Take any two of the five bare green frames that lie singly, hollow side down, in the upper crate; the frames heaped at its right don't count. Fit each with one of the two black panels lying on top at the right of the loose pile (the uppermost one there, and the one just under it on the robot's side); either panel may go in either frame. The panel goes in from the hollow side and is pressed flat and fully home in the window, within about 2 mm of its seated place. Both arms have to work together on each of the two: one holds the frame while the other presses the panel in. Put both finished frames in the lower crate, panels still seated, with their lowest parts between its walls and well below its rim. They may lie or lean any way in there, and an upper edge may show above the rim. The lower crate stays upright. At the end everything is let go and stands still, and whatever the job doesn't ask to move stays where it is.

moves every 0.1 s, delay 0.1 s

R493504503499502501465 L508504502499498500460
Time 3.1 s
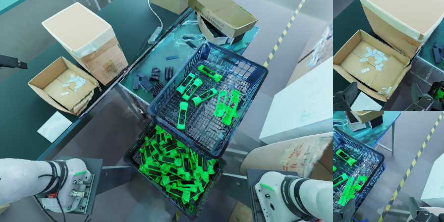C568 R630583316501587550600502495089e614536164 L368585327502588547600500496089e381535177

R487509505498505501465 L516507503498497499460
R470519512495510502467 L535516508495494499460
R460526517493514504476 L547521512493491498467
R451530521492516504486 L557525514491489498477
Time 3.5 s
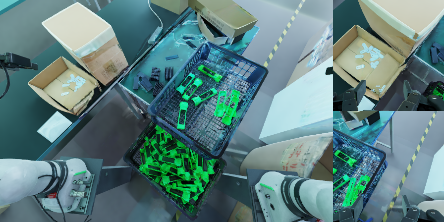C568 R622589318503589545599504484064e612531169 L377589329500590543600498503061e382532180

R452529522492516504495 L558524514491489498487
R451529520492516504500 L557524513491489498500
R452530520492517505500 L558525514492489498500
R453530521492517504500 L556526515492489497500
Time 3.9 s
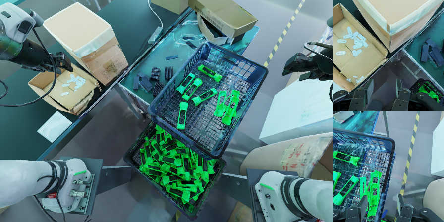C568 R602602326507594532591507460054e608518187 L401600334497595531598497519043e385519196

R452530521492517504500 L554527516492489498500
R451530521492516504500 L551530517492490498500
R452530521493516505500 L550531519493491498500
R452530521493517505500 L545535521494491498500
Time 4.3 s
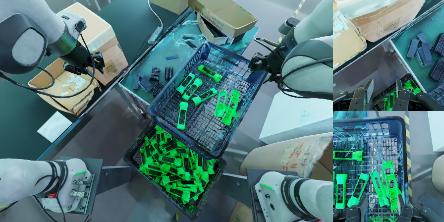C568 R582615333507598519578507438054e604509211 L424612340498598519594496534043e390510219

R452530521492517504500 L544537522494492499500
R454530520492515503500 L542540523494493499500
R456531520492514503500 L541541525495493499500
R464535516494512503500 L537544527495493499500
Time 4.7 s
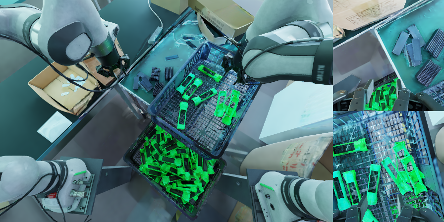C568 R560630342503600505559503419054e605509241 L443630350499600509589497546043e389510253

R470537513495510502500 L536546527496494499500
R479541508498506501500 L536546528496494499500
R483542506499503501500 L536545527496494500500
R490542503 L527542521497496501500
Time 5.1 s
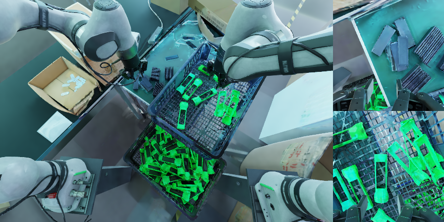C568 R550644345501600500550500414054e607514260 L456648359501600503585498553043e386519281

R494540503 L518540516498497501500
R496532503 L506532508
R495526502 L502526504
R497515502 L500517501
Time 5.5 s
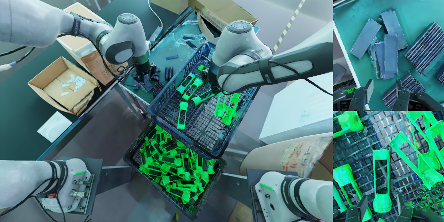C568 R548659345500600500550500413054e607520272 L463663364500600499583500556043e390531296

R498510501 L501511500
R499504501 L501505501
R500502501 L500502501
hold
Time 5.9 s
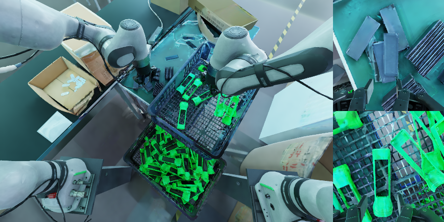C568 R547663345500600500550500413054e607522275 L463667364500600500583500557043e391533298

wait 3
R503509503 L500506504
R506517506 L500511507
R509528509 L500518511500501500500
R509531510 L500520512
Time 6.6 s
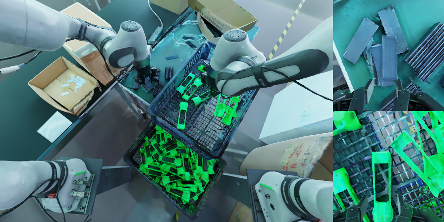C568 R549668347500600500550500413054e607524277 L462670366500600500583500556043e391535299

R505528507 L500518509
R501523503 L500515505
R499514501 L500509502
R500509501 L500506501
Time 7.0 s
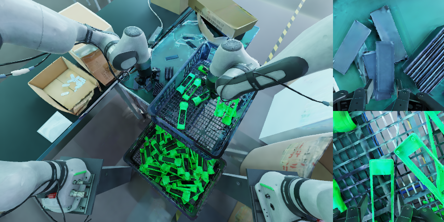C568 R551679349500600500550500413054e606530284 L462677368500600500583500556043e393540303

R501503501 L500503501
R500501501
R499500500500500500460 L501501500500500500460
R500501500500501500460 L501501500500500500460
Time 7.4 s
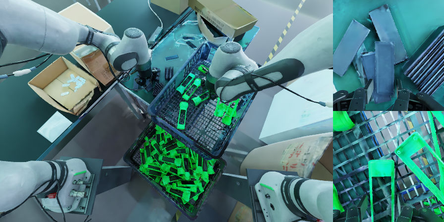C568 R551680349500600500550500413053e605532285 L462678369500600500583500556041e393541303

R500501500500501500460 L500501500500500500460
R500500500500500500460 L500501500500500500470
R500500500500500500460 L500501500500500500470
R500500500500500500460 L499501500500500500470
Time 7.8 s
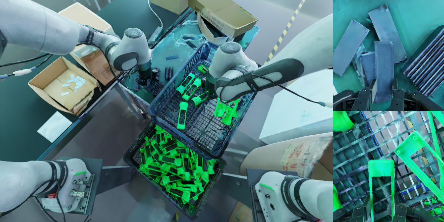C568 R551680349500600500549500413040e605531285 L462678369500600500583500556030e393541303

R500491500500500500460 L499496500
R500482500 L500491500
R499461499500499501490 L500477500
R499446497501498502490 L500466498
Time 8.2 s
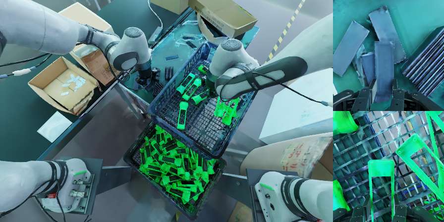C568 R551675350500600501549501413040e606529282 L462677369500600500583500556030e393540302

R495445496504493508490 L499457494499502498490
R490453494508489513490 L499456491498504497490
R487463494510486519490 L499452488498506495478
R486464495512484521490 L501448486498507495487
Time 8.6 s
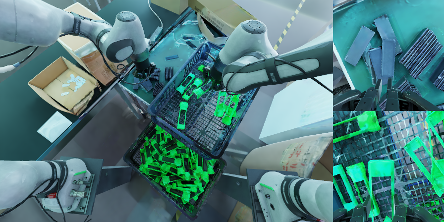C568 R546653349482598510560519423040e610518269 L463658368504600500586497552006e390531296

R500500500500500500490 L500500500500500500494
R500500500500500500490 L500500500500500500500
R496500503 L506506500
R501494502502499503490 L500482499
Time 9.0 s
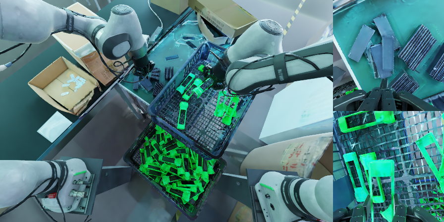C568 R544650349475596513563526427040e612516265 L464656367506600499587495550000e389529293

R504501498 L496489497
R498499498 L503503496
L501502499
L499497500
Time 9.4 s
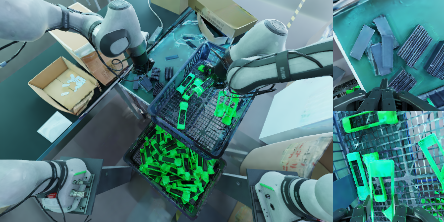C568 R545649350474596513563528428040e613515264 L463653367506600499587495549000e388527292

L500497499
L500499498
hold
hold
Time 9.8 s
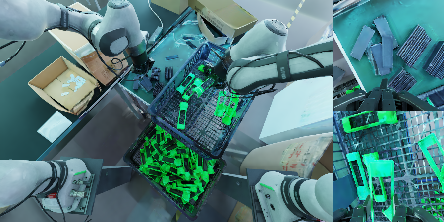C568 R545649349474596513563527427040e613515264 L463652366506600499587495549000e388527291

hold
hold
hold
L499512502500500501540
L498525504500500503540
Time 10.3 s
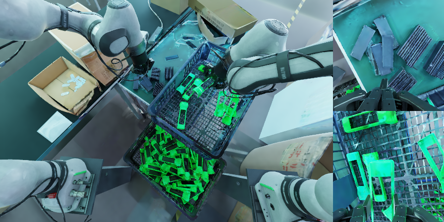C568 R545649349474596513563527427040e613515264 L463652366506600499587495549002e388527292

L497537507501500504537
L499537509501500505527
L498525507501500504518
L499515506501500503509
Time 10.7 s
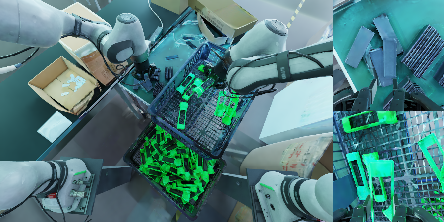C568 R545649349474596513563527427040e613515264 L462665368501600499587500549036e391533297

L499505504
L499502502
L500501501
hold
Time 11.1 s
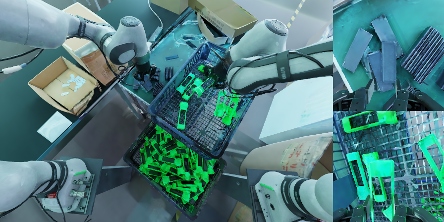C568 R545649349474596513563527427040e613515264 L462668369499600500587501549041e393535299

L500502501
L500502501
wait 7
L501508500
L502515501500501499500
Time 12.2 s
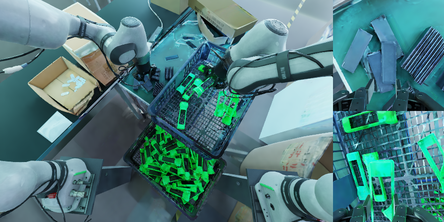C568 R545649349474596513563527427040e613515264 L462668369499600500587501549041e393536299

L504522502
L503522502
L502515502
L502509501
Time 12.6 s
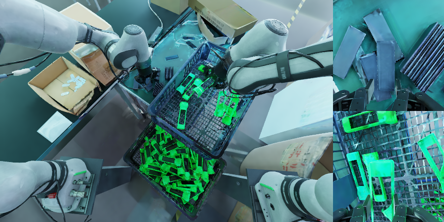C568 R545649349474596513563527427040e613515264 L463677369500600500588501548041e394540302

L500503501
hold
L501501500500500499460
L501501500500500499460
